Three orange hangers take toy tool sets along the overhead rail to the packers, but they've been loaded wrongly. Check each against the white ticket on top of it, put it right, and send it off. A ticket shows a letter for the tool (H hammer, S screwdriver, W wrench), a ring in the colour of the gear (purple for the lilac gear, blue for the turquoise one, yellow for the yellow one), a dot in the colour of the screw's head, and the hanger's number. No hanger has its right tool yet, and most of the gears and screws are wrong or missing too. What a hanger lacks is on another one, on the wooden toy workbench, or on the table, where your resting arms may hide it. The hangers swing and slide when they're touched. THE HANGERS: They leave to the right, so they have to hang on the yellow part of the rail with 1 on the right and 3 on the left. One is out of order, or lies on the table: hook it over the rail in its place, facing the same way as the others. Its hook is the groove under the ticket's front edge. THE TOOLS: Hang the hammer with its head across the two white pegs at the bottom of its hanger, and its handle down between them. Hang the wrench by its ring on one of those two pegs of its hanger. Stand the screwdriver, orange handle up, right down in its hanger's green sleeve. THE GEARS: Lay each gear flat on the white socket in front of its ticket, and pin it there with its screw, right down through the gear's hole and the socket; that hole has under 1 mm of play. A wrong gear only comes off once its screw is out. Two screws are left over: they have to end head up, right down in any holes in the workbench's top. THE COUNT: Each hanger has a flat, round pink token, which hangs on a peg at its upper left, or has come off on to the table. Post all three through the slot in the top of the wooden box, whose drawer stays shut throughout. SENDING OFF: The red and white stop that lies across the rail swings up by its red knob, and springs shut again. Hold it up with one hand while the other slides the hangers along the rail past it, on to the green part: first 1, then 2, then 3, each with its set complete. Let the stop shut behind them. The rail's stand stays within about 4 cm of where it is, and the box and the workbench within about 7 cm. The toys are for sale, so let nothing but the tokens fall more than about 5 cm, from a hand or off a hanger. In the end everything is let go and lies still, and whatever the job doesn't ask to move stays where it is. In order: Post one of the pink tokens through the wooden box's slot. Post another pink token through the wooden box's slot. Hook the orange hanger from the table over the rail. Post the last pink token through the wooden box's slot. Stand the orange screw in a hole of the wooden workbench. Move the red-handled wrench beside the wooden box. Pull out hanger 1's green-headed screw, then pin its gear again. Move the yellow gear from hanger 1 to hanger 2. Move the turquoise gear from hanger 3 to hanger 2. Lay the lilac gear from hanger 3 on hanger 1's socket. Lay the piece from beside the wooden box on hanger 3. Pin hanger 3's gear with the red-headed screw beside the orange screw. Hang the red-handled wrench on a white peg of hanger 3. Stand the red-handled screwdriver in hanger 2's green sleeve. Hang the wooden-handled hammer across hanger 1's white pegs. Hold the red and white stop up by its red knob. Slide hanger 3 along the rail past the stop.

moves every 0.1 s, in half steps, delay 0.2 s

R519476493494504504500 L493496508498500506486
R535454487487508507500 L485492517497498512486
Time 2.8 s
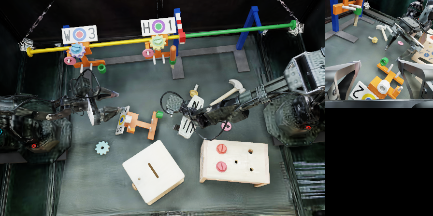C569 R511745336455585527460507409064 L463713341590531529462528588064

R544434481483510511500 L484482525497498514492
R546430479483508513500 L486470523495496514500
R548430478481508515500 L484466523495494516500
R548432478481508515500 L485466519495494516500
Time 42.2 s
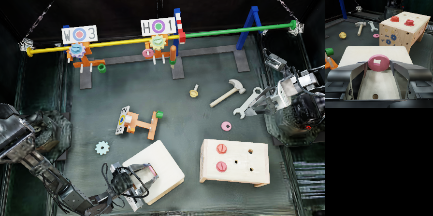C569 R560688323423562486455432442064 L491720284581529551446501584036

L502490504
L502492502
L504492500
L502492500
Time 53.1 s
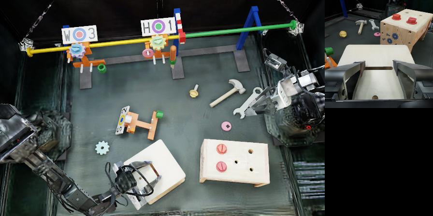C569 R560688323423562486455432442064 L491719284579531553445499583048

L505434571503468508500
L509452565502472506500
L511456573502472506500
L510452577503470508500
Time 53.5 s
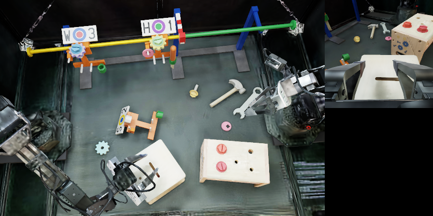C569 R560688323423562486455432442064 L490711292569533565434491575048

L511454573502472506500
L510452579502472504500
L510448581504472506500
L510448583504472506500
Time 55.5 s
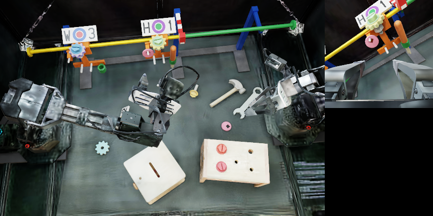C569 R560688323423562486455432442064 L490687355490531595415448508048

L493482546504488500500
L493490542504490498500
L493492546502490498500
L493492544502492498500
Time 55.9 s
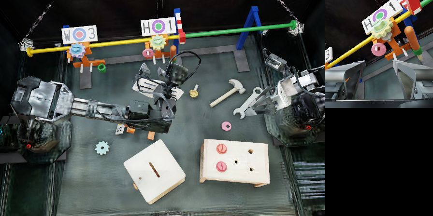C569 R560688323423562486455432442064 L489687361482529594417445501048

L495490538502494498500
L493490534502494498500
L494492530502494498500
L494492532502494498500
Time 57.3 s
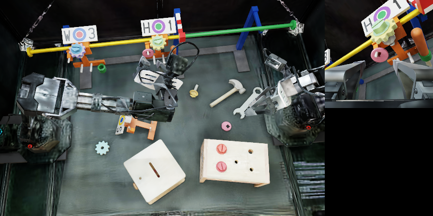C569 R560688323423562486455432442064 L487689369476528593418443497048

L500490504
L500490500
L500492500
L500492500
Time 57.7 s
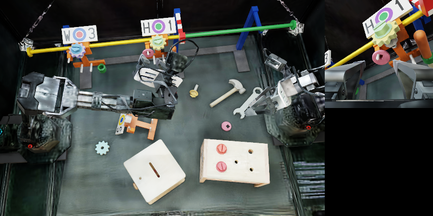C569 R560688323423562486455432442064 L487688370476528593418443496048

L500492500
L500492500
L500494500
L498494500
L500494500
L500494500
L500494500
L500494500
L500494500
L500494500
L500494500
L500494500
L500494500
L497506508500502498500
L495516516
L493518516
L491512517
L493504517
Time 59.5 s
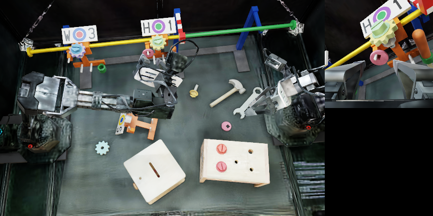C569 R560688323423562486455432442064 L487690372477528593418443497048

L491504517
L493500512
L491500511
L493502512
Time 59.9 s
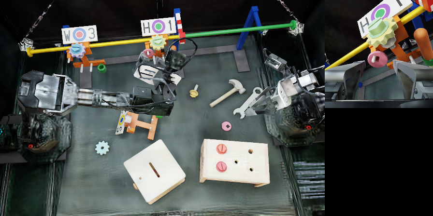C569 R560688323423562486455432442064 L487692374477528593418443497048

L491502515
L491500515
L493498510
L496498504
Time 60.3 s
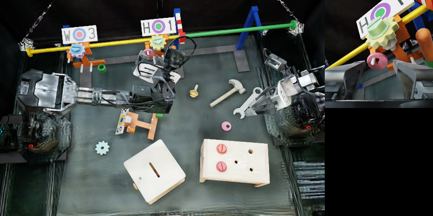C569 R560688323423562486455432442064 L486693376477528593418443497048

L496498502
L496498500
L496498500
L494498500
L496498500
L496498500
L496498500
L496498500
L496498500
L496496500
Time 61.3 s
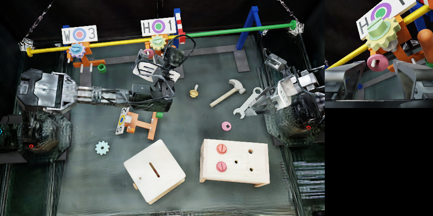C569 R560688323423562486455432442064 L486693377477528593418443497048

L498496502
hold
hold
hold
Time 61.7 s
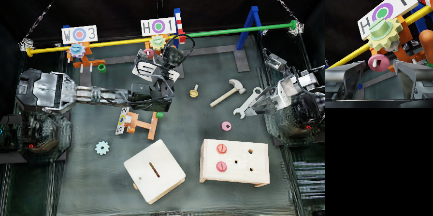C569 R560688323423562486455432442064 L485692377477528593417444497048

hold
L500500500500502500460
L498500502500502500460
L500500500500502500464
L500502500500500500464
L498502500500500500464
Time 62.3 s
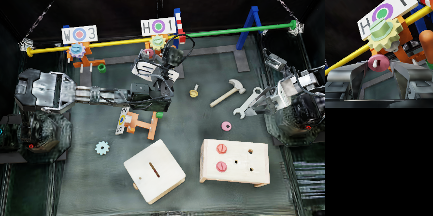C569 R560688323423562486455432442064 L485692377478528593417444498036

hold
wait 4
L502496480
L505492462
L505492460
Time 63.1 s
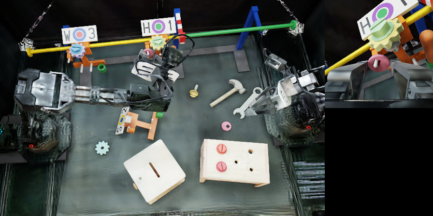C569 R560688323423562486455432442064 L485692377478528593417444497036

L511494465
L511494463
L511492455498504496490
L517500433497516492490
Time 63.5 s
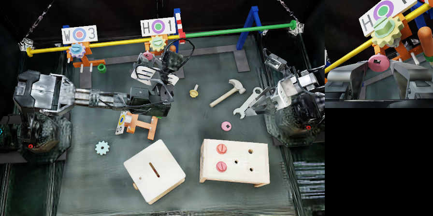C569 R560688323423562486455432442064 L485691373477528593418443496036

L521506413495526486490
L518508417495528486490
L516514417495528486490
L512518415495528486490
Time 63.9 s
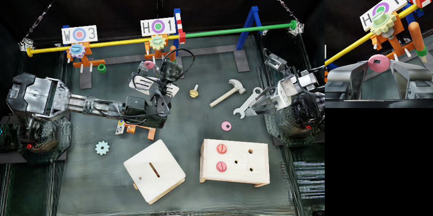C569 R560688323423562486455432442064 L487691361489531595414450506036

L512518425495526488490
L512516419495528490490
L512518415495528490490
L512520415495528490490
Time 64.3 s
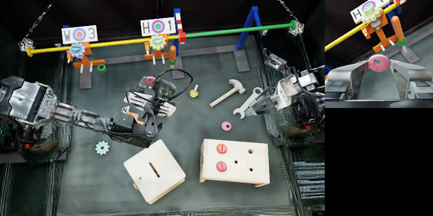C569 R560688323423562486455432442064 L489693349506534594411459520036

L511520411495530488490
L511518411495530486490
L508516418495528488490
L508518416495528490490
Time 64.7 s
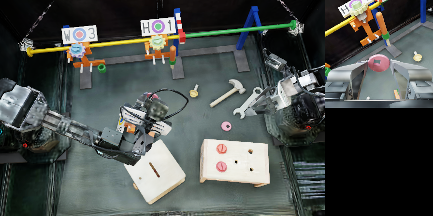C569 R560688323423562486455432442064 L491696335524535590412468536036

L508518414495530488490
L506520420497528490490
L504520418497528490490
L504522416495528490490
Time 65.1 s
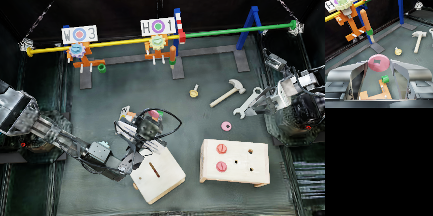C569 R560688323423562486455432442064 L492698322541536584417478551036

L504522416495528492490
L502520416495530490490
L502520414495532488490
L502518422497530490490
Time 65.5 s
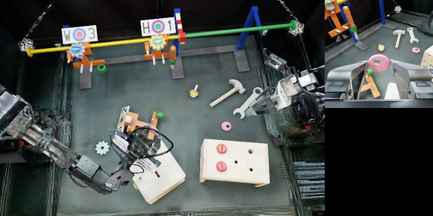C569 R560688323423562486455432442064 L493701309556535575424487563036

L500518420497530490490
L502518426497528490490
L499518430497528492490
L498526446498522496490
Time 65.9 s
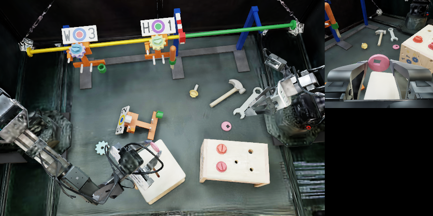C569 R560688323423562486455432442064 L493703296571533563435496575036

L497532462500514498490
L498534474502510500490
L498538476504508502490
L498538478504508502490
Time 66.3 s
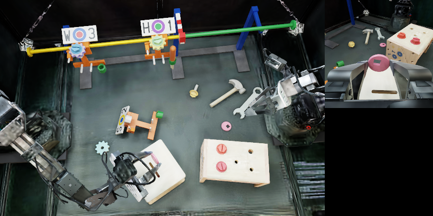C569 R560688323423562486455432442064 L493705290577531555441502581036

L496536480506508502490
L496534480506506502490
L495534482506506504490
L495532482504506504490
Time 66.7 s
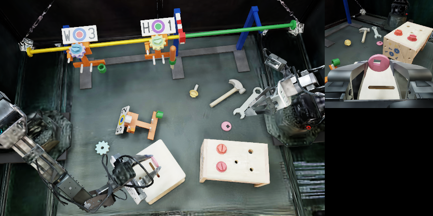C569 R560688323423562486455432442064 L493708288579530553443503582036

L497528486504504504490
L497524488506504504490
L497520490506504504490
L497522490506504504490
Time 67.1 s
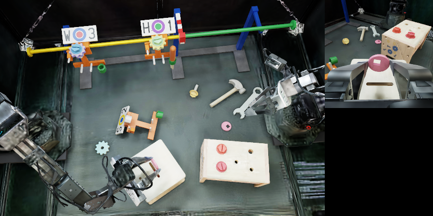C569 R560688323423562486455432442064 L493710287580530552444503583036

L497520490506502504490
L497520490506502504490
L497518492506502504490
L497520490506502504490
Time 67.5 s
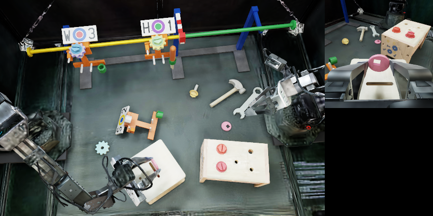C569 R560688323423562486455432442064 L493710287580530552445503583036

L497518490504502504490
L497520490504502504490
L497518492506502504490
L497516490504502504490
L497516490504502504490
L497516490504502504490
L497518492506502504490
L497518490504502504490
L497518490504502504490
L497518492506502504490
L497518490506502504490
L497516490504502504490
L497516490504502504490
L497516490504502504490
L497518492506502504490
L497518490506502504490
L497516490506502504490
L495528490506502504490
L495538488506504504490
L495534490506504504490
L495534490508504507490
L495536490508504507490
L493536489508504505490
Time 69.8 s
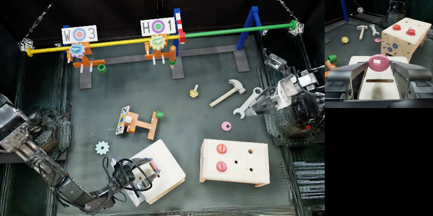C569 R560688323423562486455432442064 L493713287580530552445502584036

L493536489508502505490
L495534490508502505490
L493534491508502505490
L495532492506502504490
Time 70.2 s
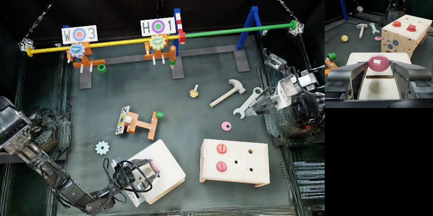C569 R560688323423562486455432442064 L492716287580530552445501584036

L493526491506502504490
L494522494506502504490
L494520494506502504490
L494520494506502504490
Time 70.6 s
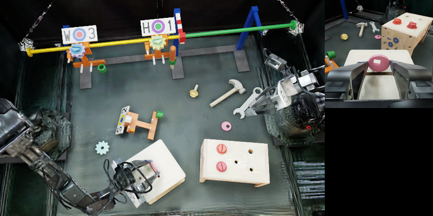C569 R560688323423562486455432442064 L492718286580530552445501584036

L494520494506502504490
L495518492506502504490
L495518492506502504490
L495518492506502504490
L494520494506502504490
L494518494506502504490
L494518494506502504490
L494518494506502504490
L495518492506502504490
L494518494506502504490
L495518492506502504490
L494518494506502504490
L495518492506502504490
L495520492506502506490
L494518494506502504490
L497516492506502504490
L497518492506502504490
L494518494506502504490
L497516492506502504490
L494518494506502504490
L494516494506502504490
L494524494506502504490
L495528492506502504490
L495530492506502504490
L493532491506504504490
L493532491506502504490
L493530491506502504490
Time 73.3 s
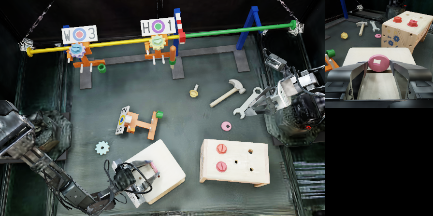C569 R560688323423562486455432442064 L492720287580530552445501584036

L493530491506502504490
L492532493506502504490
L492530493506502504490
L493524491506502504490
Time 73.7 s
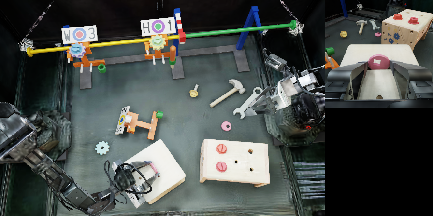C569 R560688323423562486455432442064 L492722286580530552445501584036

L500500500500500500490
hold
hold
L498506500
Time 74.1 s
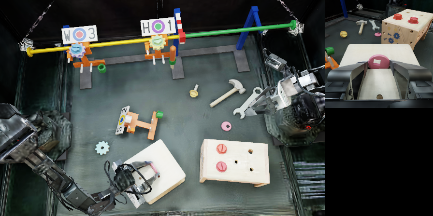C569 R560688323423562486455432442064 L492721286580529552445502584036

L498506500
L498506500
L498506500502500502514
L498504500502500500513
L500504500502500500510
L498506500
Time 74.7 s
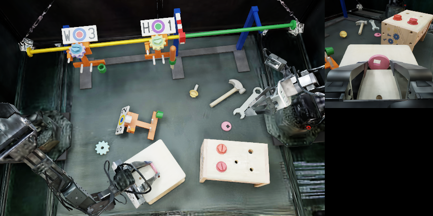C569 R560688323423562486455432442064 L492721286580529552445502584047

L498506500
L498506500
L498506500
L498506500
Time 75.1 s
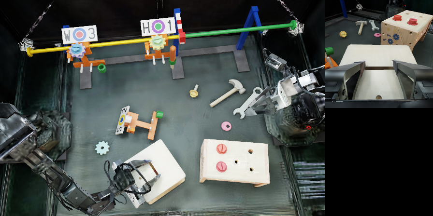C569 R560688323423562486455432442064 L492721286581529552445503584047

L498506500
L500506500
L498506500
L498506500
L498506500
L498506500
L500506498
L498508500
L500506500
L500506498
L500506498
L498504498
L498504500
L498504500
L500504498
L500504498
hold
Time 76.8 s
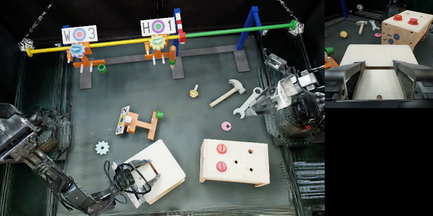C569 R560688323423562486455432442064 L492722286580529552445502584047

hold
L498504500
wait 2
L490476493
L483454489
L478436494499502510500
L476434502497504520500
L482450523492506529500
L487470539489508535500
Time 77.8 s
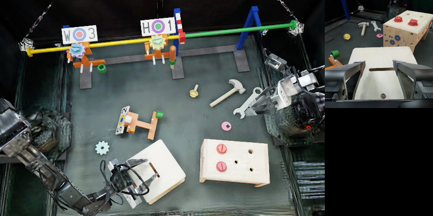C569 R560688323423562486455432442064 L488715287578533552446495584047

L490484557489510539500
L487490563489512541500
L483494567487514539500
L481494571487514537500
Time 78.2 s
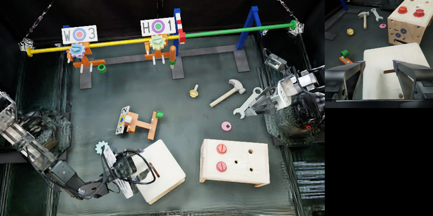C569 R560688323423562486455432442064 L485712295571554546455485588047

L478496575489512535500
L478500575491510533500
L477504570490512531500
L479504569490512527500
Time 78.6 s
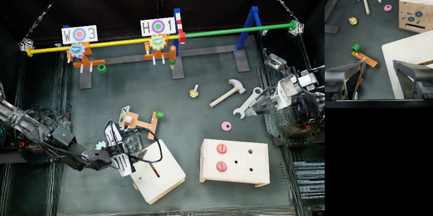C569 R560688323423562486455432442064 L481712308559571538468478592047

L479504567488514525500
L477506564488514523500
L477504566487514519500
L477504566487514519500
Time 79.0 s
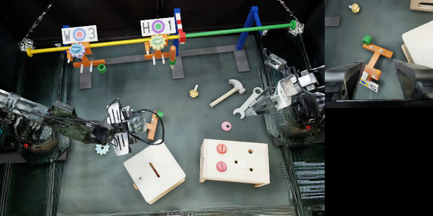C569 R560688323423562486455432442064 L476714321547583530482476595047

L475508566487514519500
L473508566487514519500
L475506568485514517500
L479506567485516517500
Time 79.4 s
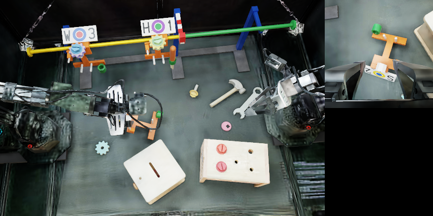C569 R560688323423562486455432442064 L470716333536591520497480598047

L493498546489508509500
L499498538488508505500
L499498534488514505500
L499500542490512505500
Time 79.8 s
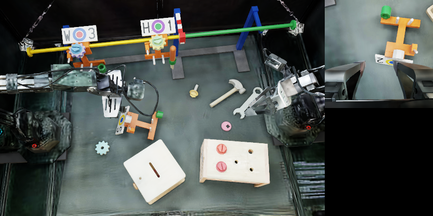C569 R560688323423562486455432442064 L464718342528596511508486599047

L502498532492508503500
L507504515492506499500
L512508503494504498500
L512510501494504498500
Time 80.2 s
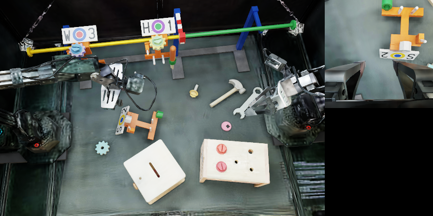C569 R560688323423562486455432442064 L462720347523597504516492598047

L510512499494504498500
L506514500494504498500
L506516500
L506516498496502500500
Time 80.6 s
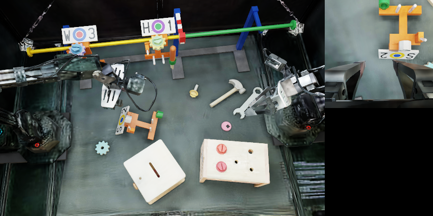C569 R560688323423562486455432442064 L462722347522597501520495598047

L506512498
L506506500
L506502500
L508500503
